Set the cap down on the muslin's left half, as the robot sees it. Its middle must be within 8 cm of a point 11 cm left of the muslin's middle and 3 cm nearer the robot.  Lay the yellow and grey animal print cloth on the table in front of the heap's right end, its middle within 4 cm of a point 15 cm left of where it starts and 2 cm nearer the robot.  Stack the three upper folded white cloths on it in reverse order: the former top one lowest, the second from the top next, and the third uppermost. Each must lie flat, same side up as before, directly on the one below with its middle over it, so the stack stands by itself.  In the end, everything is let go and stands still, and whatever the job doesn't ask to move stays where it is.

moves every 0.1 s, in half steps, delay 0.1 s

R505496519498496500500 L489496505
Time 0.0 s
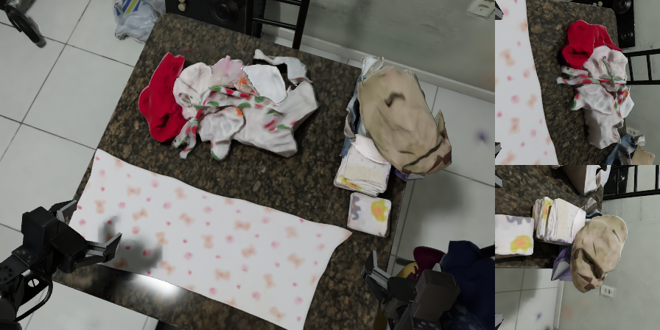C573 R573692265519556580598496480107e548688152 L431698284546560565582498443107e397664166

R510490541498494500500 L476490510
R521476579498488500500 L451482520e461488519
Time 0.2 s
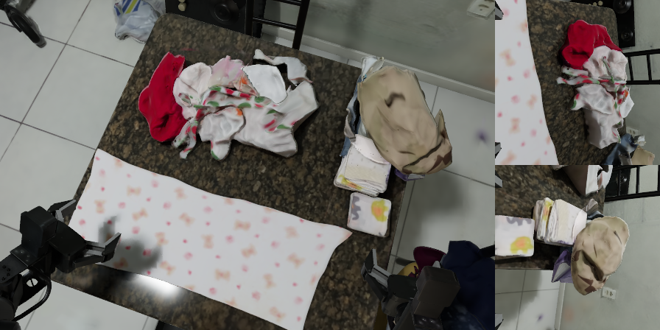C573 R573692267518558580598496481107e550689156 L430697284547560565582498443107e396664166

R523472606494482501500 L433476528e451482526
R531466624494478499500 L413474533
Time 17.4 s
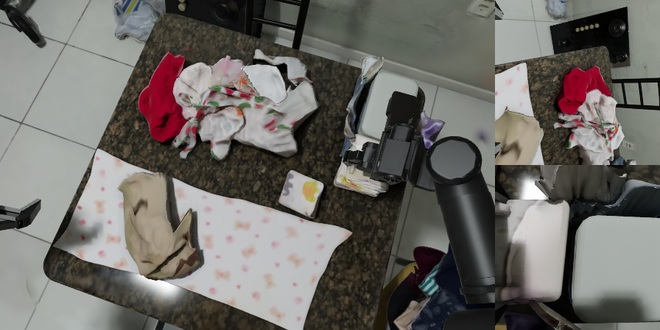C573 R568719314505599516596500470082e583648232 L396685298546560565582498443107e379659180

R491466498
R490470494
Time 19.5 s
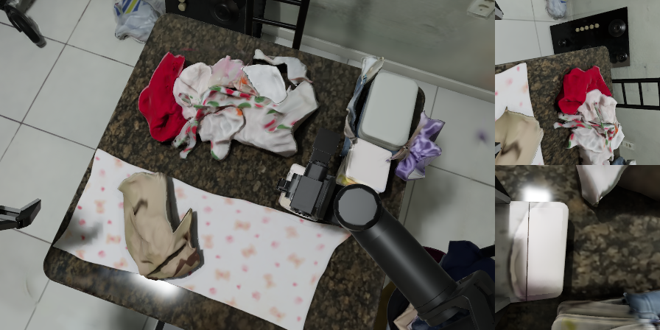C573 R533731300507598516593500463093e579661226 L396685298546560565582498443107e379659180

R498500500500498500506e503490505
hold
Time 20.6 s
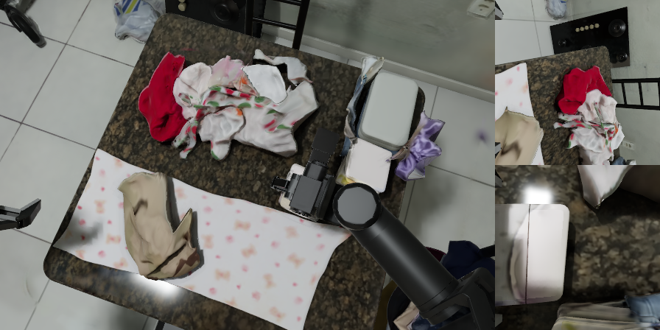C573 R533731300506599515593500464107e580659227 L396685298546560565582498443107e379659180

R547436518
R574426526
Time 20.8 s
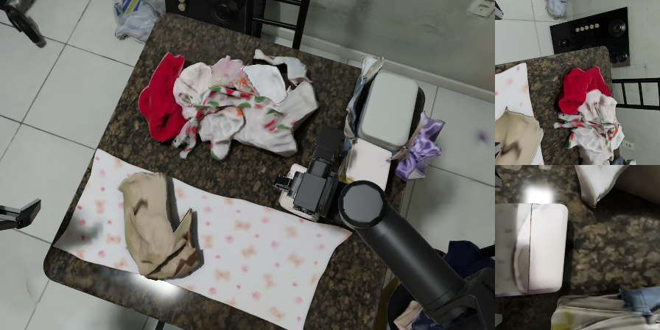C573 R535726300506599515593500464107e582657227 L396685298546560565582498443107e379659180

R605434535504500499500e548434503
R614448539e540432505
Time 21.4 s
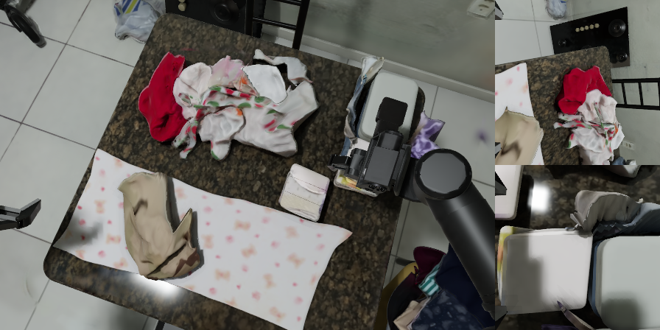C573 R562714309505599516594501466097e590643228 L396685298546560565582498443107e379659180

R525502509
R509500504
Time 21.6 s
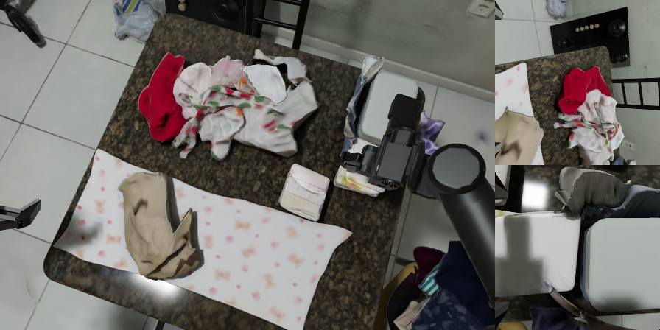C573 R568714311506599516594500465093e590642229 L396685298546560565582498443107e379659180

hold
hold
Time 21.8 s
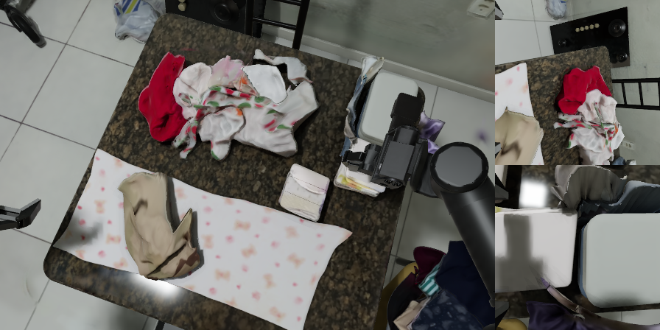C573 R568714311506599516594500466093e590641229 L396685298546560565582498443107e379659180

hold
R498520500
R499538502
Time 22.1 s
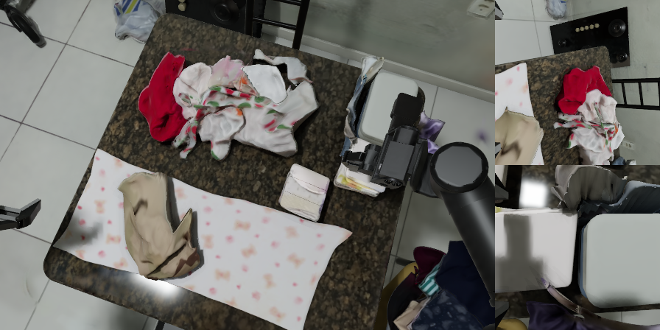C573 R568714311506598516594500466093e590642229 L396685298546560565582498443107e379659180

R500548498
R500546498
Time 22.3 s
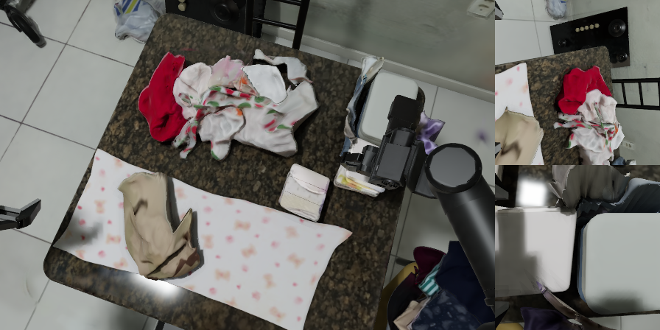C573 R568718311506598517594500466093e589643229 L396685298546560565582498443107e379659180

R500528498500502500480
R498512499500502500480
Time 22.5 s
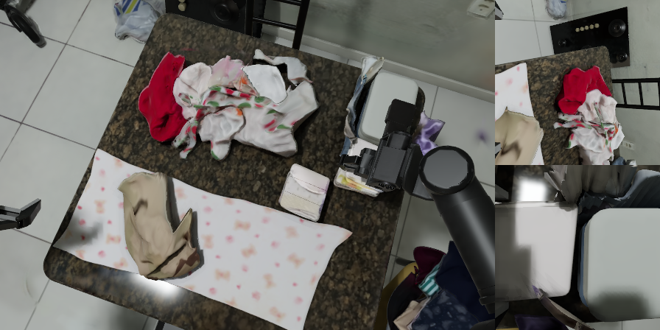C573 R568722311506598517594500466090e588644230 L396685298546560565582498443107e379659180

R500502500500500500485
R502500500500500500491
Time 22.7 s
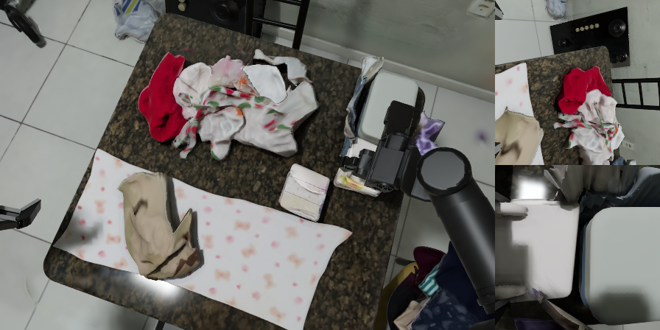C573 R567723311506598517594500466082e588644230 L396685298546560565582498443107e379659180

R500486498500500500491
R498474499500500500491
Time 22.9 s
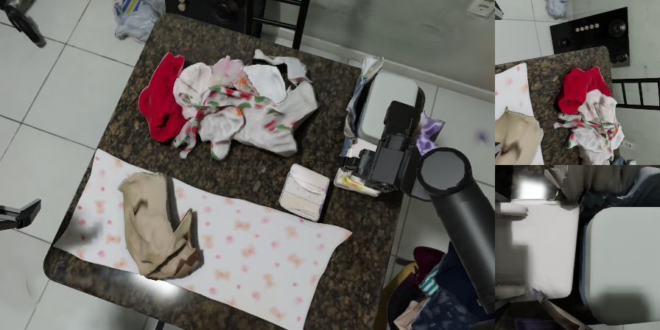C573 R567723311506598516594500466081e588644230 L396685298546560565582498443107e379659180

R493468497
R490470494
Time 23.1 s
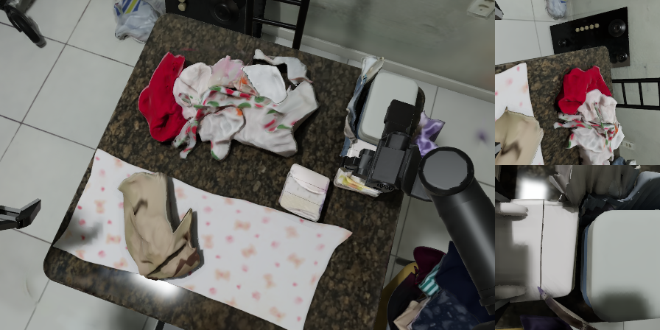C573 R567719310506599516594500466081e589644229 L396685298546560565582498443107e379659180

R493482496
R498492499
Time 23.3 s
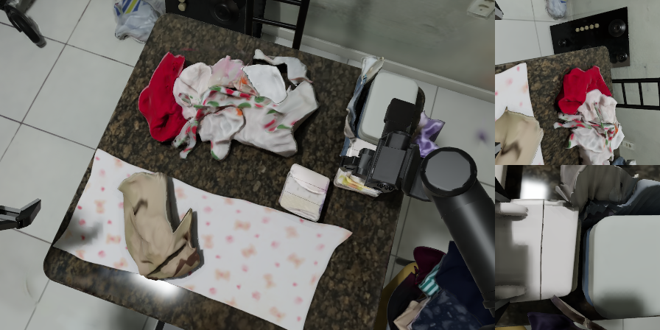C573 R566717310506598516594500466081e590643228 L396685298546560565582498443107e379659180

hold
hold
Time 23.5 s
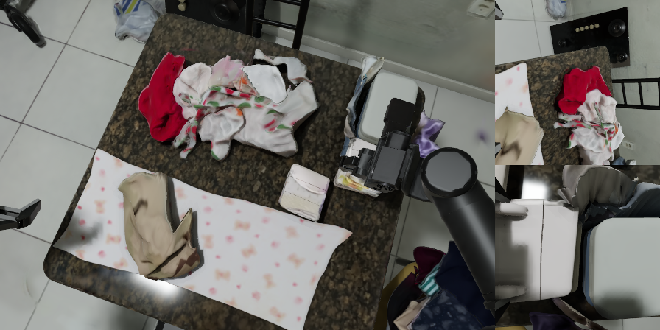C573 R566717310506598516594500466081e590643228 L396685298546560565582498443107e379659180

hold
R480496492500502500490
R458494485500504500490
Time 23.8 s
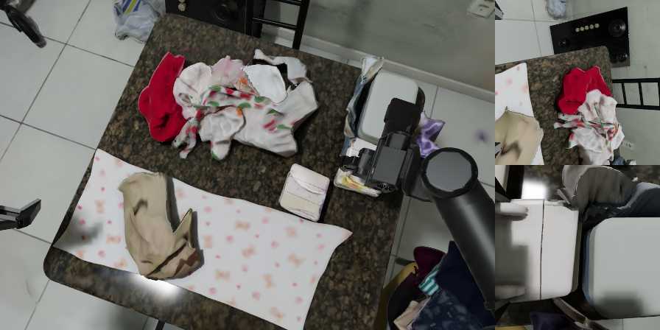C573 R565717309506598516594500465081e590643228 L396685298546560565582498443107e379659180

R413496471500506500490
R388496463500506500490
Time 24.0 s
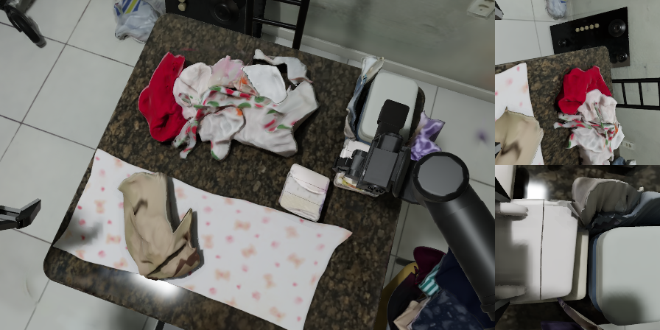C573 R560716308508598516593499463081e590645227 L396685298546560565582498443107e379659180

R366502453499504504490
R364504454499504504490
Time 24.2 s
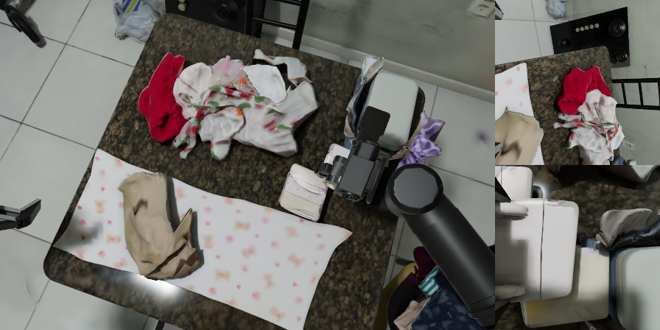C573 R549716304508598516592499460081e589649226 L396685298546560565582498443107e379659180

R397534465e474522510
R433560477500500502490e476516512
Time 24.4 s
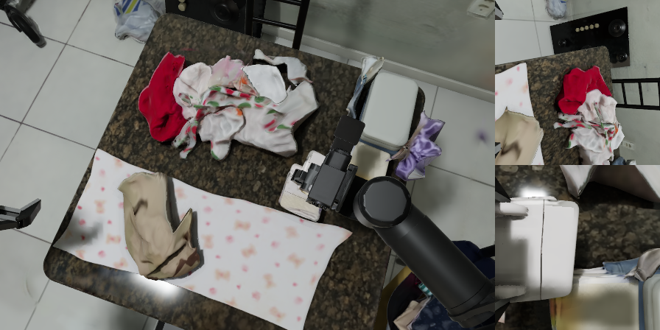C573 R537717300507599516591500458081e586652226 L396685298546560565582498443107e379659180

R478558487
R488546493
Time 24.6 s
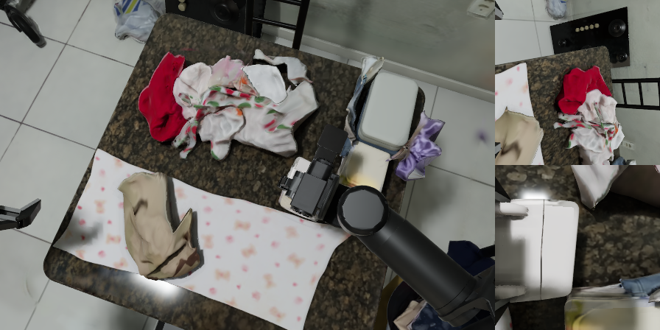C573 R531724298507598516591501458081e584654227 L396685298546560565582498443107e379659180

R500526498500500498526
R500510498500500498526
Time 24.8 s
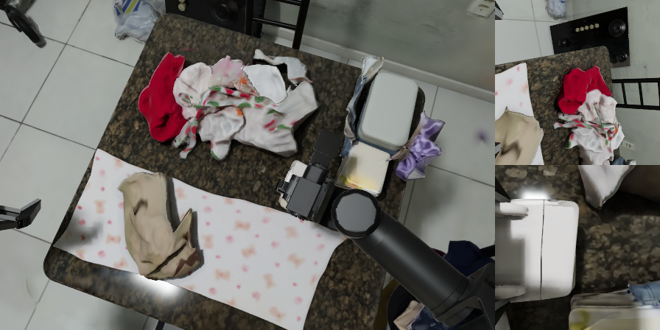C573 R531726298507598516591500458083e583655227 L396685298546560565582498443107e379659180

R498502500500500500521e502484510
R498502500500500500506e504484509
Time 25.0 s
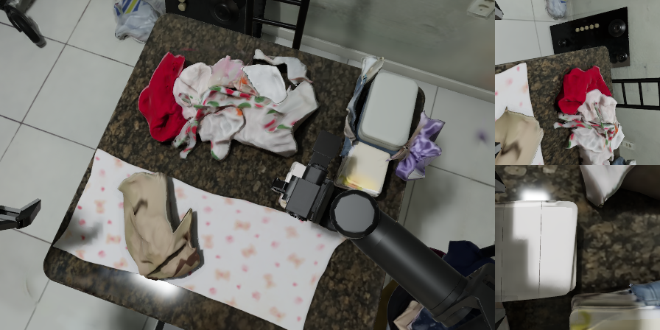C573 R531727298507598516591500458104e583654228 L396685298546560565582498443107e379659180

hold
hold
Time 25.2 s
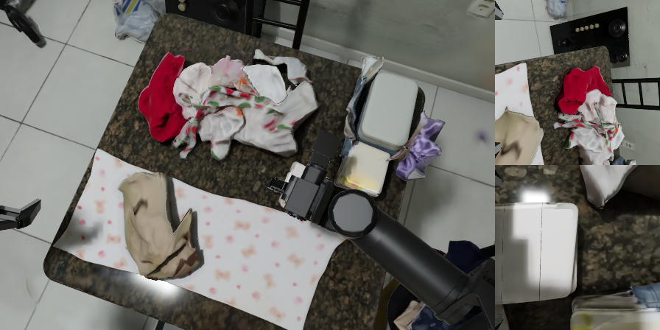C573 R531727298507598516591500458107e583653228 L396685298546560565582498443107e379659180

hold
hold
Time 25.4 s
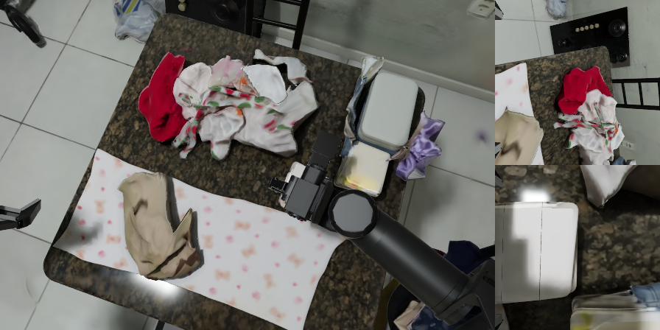C573 R531727298508598516591500458107e583653228 L396685298546560565582498443107e379659180

hold
hold
hold
